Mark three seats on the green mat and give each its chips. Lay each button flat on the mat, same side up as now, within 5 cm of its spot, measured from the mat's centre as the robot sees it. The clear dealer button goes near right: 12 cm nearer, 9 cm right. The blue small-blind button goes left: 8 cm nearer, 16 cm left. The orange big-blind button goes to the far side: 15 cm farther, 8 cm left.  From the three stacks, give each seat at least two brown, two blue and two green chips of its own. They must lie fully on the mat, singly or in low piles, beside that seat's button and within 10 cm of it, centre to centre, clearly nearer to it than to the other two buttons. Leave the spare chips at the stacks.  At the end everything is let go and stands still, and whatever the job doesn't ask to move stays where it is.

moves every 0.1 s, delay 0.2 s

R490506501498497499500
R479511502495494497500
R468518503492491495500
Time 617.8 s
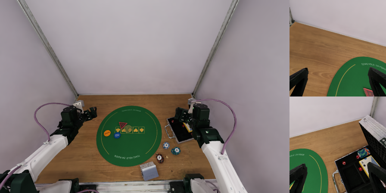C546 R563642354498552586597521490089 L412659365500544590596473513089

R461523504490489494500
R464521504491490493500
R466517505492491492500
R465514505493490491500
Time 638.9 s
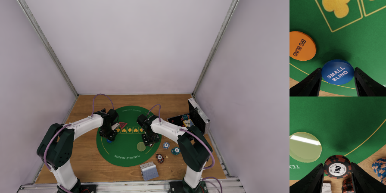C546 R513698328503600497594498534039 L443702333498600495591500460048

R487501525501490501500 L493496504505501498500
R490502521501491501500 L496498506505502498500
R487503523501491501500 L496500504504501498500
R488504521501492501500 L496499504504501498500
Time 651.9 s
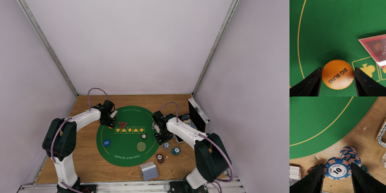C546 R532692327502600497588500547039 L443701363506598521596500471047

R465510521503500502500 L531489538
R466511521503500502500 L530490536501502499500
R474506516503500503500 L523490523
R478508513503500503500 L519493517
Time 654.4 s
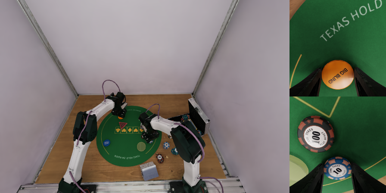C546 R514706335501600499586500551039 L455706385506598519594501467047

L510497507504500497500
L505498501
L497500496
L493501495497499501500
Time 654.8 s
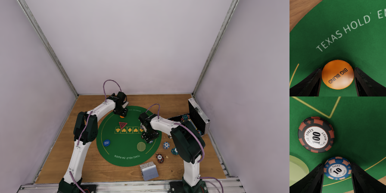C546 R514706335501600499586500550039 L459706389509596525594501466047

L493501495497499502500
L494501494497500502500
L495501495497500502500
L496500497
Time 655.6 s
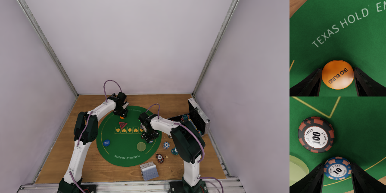C546 R514706335501600499586500550039 L459706386508597522594500466047

L499498504
R501500500500500500519 L500497504502500500520
R501500499500500500519 L500497504502500500520
R500500500500500500514 L500497504501500499515
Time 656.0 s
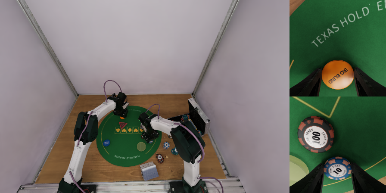C546 R514706335501600499586500550044 L459707386508597522594500466052

L500497503
L501498503
hold
R499494501 L501494500
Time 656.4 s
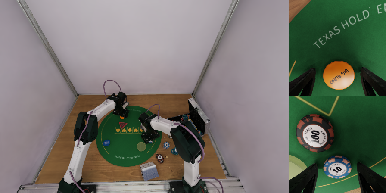C546 R514706335501600498586500550057 L459706387508597522594500466066

R500489501 L501489500
R500482501 L501483500
R499475501 L501479498
R500469502 L496472494499499501500
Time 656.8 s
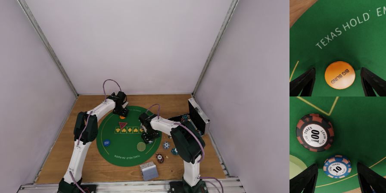C546 R515706334502600498586499550057 L459705388508597523594500466066

R501465503503499502500 L492466489498497501500
R508465499503498502500 L481466480498494501500
R514466496503497502500 L473463474498492500500
R519468495503497502500 L465459469500490500500
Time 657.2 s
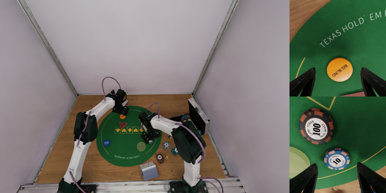C546 R515703334503600496586499550057 L458700387508597522594500467066

R518476495502497502500 L471463476501492499500
R524482490500497500500 L472470476502492499509
R527486487499496500500 L471479474501492500509
R531485485500496500500 L466485466499491500506
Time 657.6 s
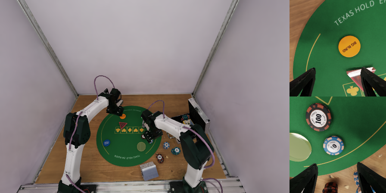C546 R518695333501600499585500552057 L450692380506598521596499473068

R526484488501496500500 L472483474500492500500
R526483489501496501500 L471478478503492499505
R526485489501495500500 L471478477503492499505
R531486486500495500500 L466482469501491500500
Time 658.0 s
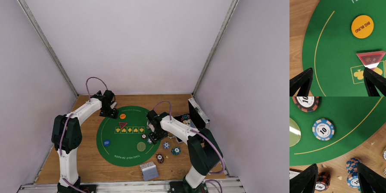C546 R526693329501600499584500554057 L441689371505598519598499480075

R526487488500496500500 L472483474501492500500
R525486487500495500500 L472483475501492500506
R526487486500495500500 L471485472501492500506
R530487484500495500500 L466487466499491500500
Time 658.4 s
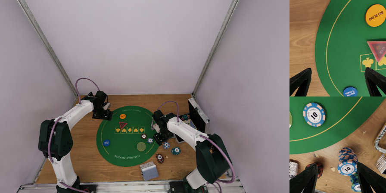C546 R533690327501600499582500557057 L432685364503598520599499487080

R526488486500496500500 L471487471500492500500
R525487486500495500500 L471485471500493500505
R526489485500494500500 L472488467499493500505
R530489483499494500500 L467490461497492501500
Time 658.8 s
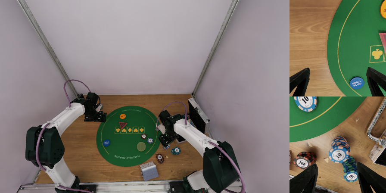C546 R540687324501600500581500559057 L423681358502598521600499496085

R525489485499495500500 L472491466497494500500
R522491486499495500500 L473490467498495500500
R520494485499495500500 L473492465497495500500
R523495484499495500500 L469493459496495500500
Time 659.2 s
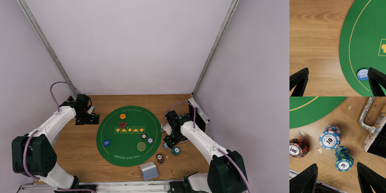C546 R548684321501600500579499561057 L413677350500598521600499505088

R519494486499496500500 L475493465496496500500
R514498489500495500500 L476492465497497500500
R510503491499496500500 L480494467496497500500
R509506492499496500500 L479497466496497499500
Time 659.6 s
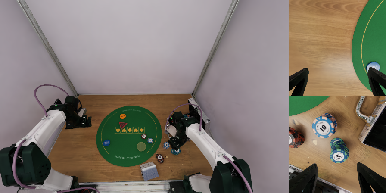C546 R554683319501600500578499563057 L403674342497598520599500513088

R508504495 L482496468496497499500
R506502498 L488498472496499499500
R504503500 L493499475496500499500
R503503501503499501500 L496501478497501498500
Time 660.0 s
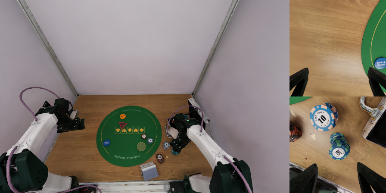C546 R556686316501600497576501565057 L395671335495598519598501520088

R503504502 L497501480497501498500
R502503502 L498501481497500498500
R502502503 L499501483498500498500
R502502503 L499501483
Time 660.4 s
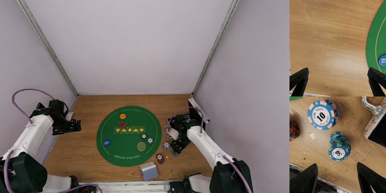C546 R556687316501600497575501566057 L392671332495598518598501521088

R502503502 L499500483
R502502502 L501501484498501498500
R502500501 L504502487497501498500
R501498502 L506503488497502498500
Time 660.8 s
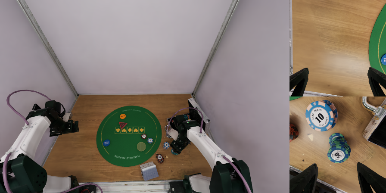C546 R556689316501600497575501566057 L390670330495598518597501522088

R502498502 L506503489498502498500
R502498502 L506503490498502498500
R502498502 L506503491
R501498501 L505502492
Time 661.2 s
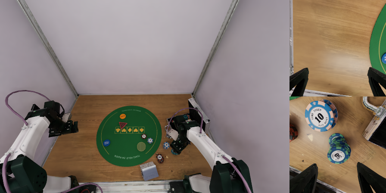C546 R556689316501600498575501566057 L390670329495598517598501522088

L504501494
L503501496
L502501498
hold
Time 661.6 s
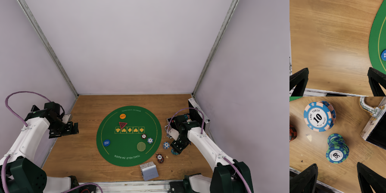C546 R557688316501600500575500566057 L391670327496599516598500521088

hold
hold
R499507500
R499514500
R499520500
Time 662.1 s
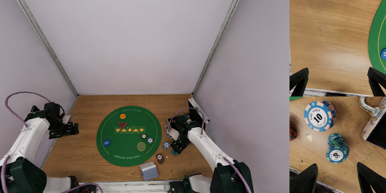C546 R557688316501600500575500566057 L391671327497599516598500521088

R498522502
R498518504
R498515504
R498509505
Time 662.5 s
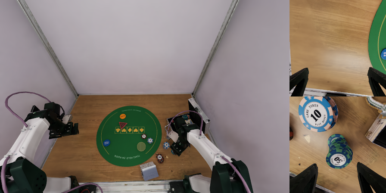C546 R557694315501600499575500566057 L391671327497599516598500521088

R498506503
R499504502
R499504500
R499504500
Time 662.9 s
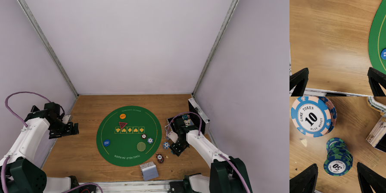C546 R557696316500600500575499566057 L391671327497599516598500521088

R499503499
R499503499498500499495
R499501500499500500495
R500501500500501500494
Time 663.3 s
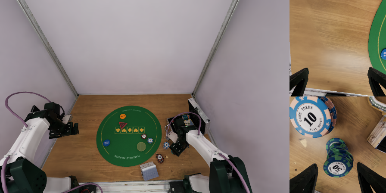C546 R557697316501600499575500566056 L391671327497599516598500521088

R500500501500501500494
R500499500500501500494
R500499500500501500494
R500499500500500500494
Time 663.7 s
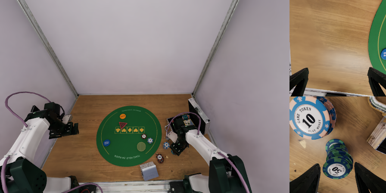C546 R557697316501600499575500566049 L391671327497599516598500521088

R500499500500500500494
R500499500500500500494
R500499500500500500494
R500499500500500500494
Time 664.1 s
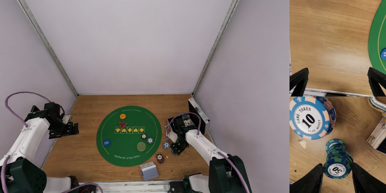C546 R557697316501600499576500566040 L391671327497599516598500521088

R500499500500500500495
R500499500500500500495
R498488500500500500507
R496478501
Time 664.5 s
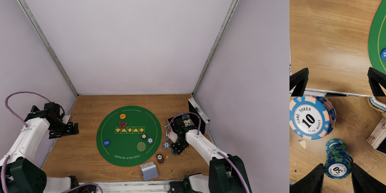C546 R557697316501600499576500566039 L391671327497599516598500521088

R482475504
R467476508
R463483507501499500500
R461491506
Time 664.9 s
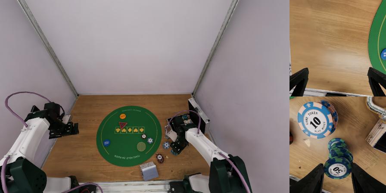C546 R554693317501600499575500566039 L391671327497599516598500521088

R461496507
R457497509500502499500
R465496509
R465498511502503500500
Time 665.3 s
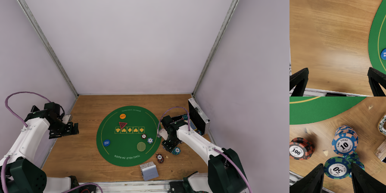C546 R541691317501600498573501569039 L391671327497599516598500521088

R463500513502503501500
R455503514503502501500
R462502514503502501500
R467510513504502501500
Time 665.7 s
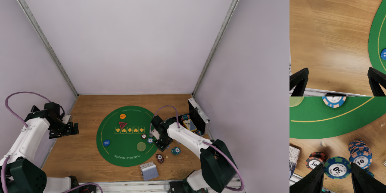C546 R530692318502600496573501569039 L391671327497599516598500521088

R473515513504502502500
R475519512504501502500
R476518512504501502500
R480513511504501502500
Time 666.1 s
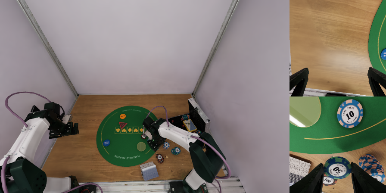C546 R521696319503600496573500569039 L391671327497599516598500521088

R486512510504500502500
R490510509504500502500
R492510508503500502500
R495511505
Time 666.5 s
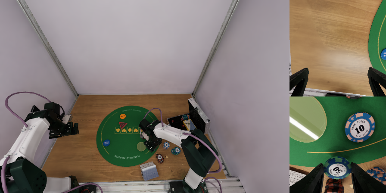C546 R517701320502600497573500568039 L391671327497599516598500521088

R497513503
R498513501
R498513500
R499510500
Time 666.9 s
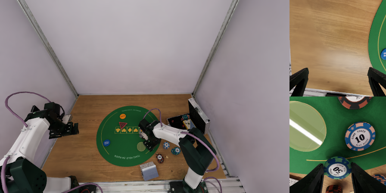C546 R516703322501600498573500568039 L391671327497599516598500521088

R499507500
R499505500
R499504500
R499504500
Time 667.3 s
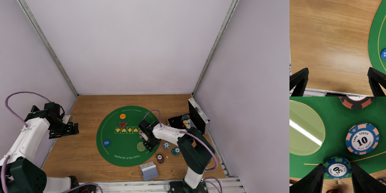C546 R516705322501600499574500568039 L391671327497599516598500521088

R499504499
R500504499
R500503499
hold
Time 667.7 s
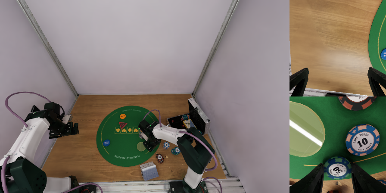C546 R516706322501600499573500568039 L391671327497599516598500521088

hold
hold
hold
hold
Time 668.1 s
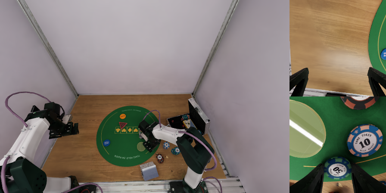C546 R515706322501600499573500568039 L391671327497599516598500521088

hold
hold
R500500500500500499519
R500500500500500500519
R500500500500500500514
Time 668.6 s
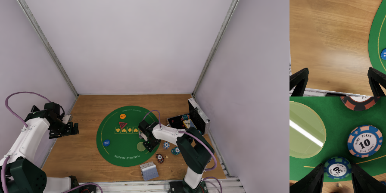C546 R515706322501600499573500568041 L391671327497599516598500521088

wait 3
R500494500
R500488500
R501480500501497501500
R500471500502493503500
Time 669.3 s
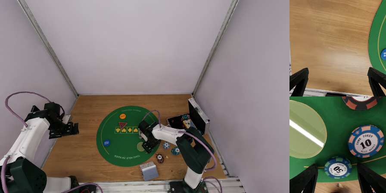C546 R515706322501600499573500568057 L391671327497599516598500521088

R501466498504487507500
R502462496506480510500
R505466491507476512500
R509474483505473511500
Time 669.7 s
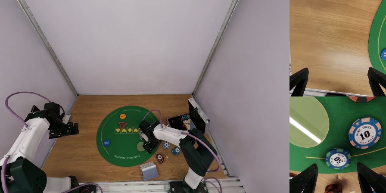C546 R516702321500600499569501572057 L391671327497599516598500521088

R513482479503473510500
R512483480503472511500
R511484480504472511500
R510483479504471512500
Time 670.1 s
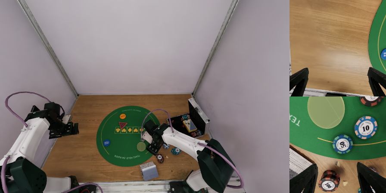C546 R519694316488599504549503587057 L391671327497599516598500521088

R509484478505471512500
R510486477504471512500
R506490483503477509500
R505495483502478509500
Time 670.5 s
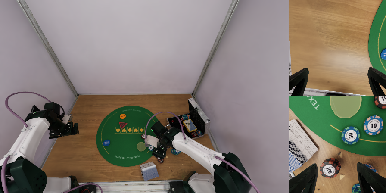C546 R524690310477597504526502596057 L391671327497599516598500521088

R504499484502479509500
R505501484502481508500
R501501489502485508500
R498502493502488506500
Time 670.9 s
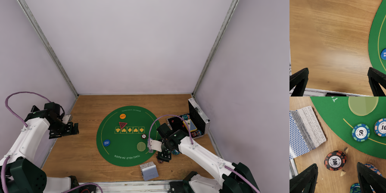C546 R527690306472596501509502600057 L391671327497599516598500521088

R497506496501492505500
R496506498501494505500
R495506501502495505500
R495505502502496505500
